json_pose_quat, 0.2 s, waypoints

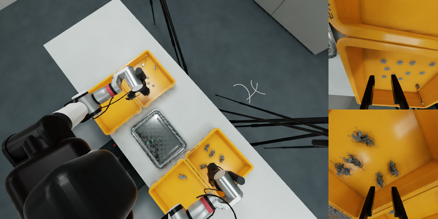R 381 -366 81, 12 -8 -99, -58 -82 0, 36. L 384 306 83, -9 -2 -100, -18 98 0, 31. Camera 301 -21 1019, 12 14 -98, 78 -63 0
{"right": {"position": [0.381, -0.366, 0.081], "rotation": [0.021, 0.951, -0.301, 0.071], "gripper": 0.036}, "left": {"position": [0.384, 0.306, 0.083], "rotation": [0.047, 0.092, -0.995, 0.005], "gripper": 0.031}}

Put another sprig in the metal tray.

{"right": {"position": [0.393, -0.356, 0.076], "rotation": [0.021, 0.959, -0.275, 0.068]}, "left": {"position": [0.383, 0.306, 0.082], "gripper": 0.032}}
